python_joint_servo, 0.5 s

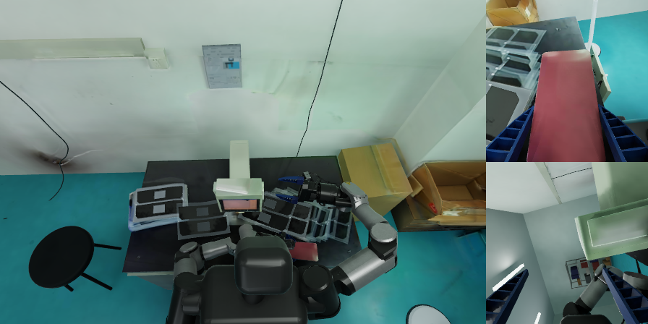R joints 107 -136 -94 -84 -24 -68 73, 423 -140 370, 19 98 1, -23 6 -97, 101. L joints -43 20 -62 -99 -122 -43 -60, 232 -217 65, -6 -82 -57, -99 11 -4, 82. Camera -83 11 1365, 55 1 -84, -3 -100 -3
right.servo_j([1.862, -2.369, -1.641, -1.467, -0.425, -1.192, 1.268])
right.gripper.move(0.101)
left.servo_j([-0.747, 0.345, -1.085, -1.736, -2.121, -0.759, -1.045])
left.gripper.move(0.082)

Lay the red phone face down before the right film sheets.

right.gripper.move(0.102)
left.servo_j([-0.700, 0.287, -1.118, -1.567, -2.067, -0.677, -0.921])
left.gripper.move(0.066)
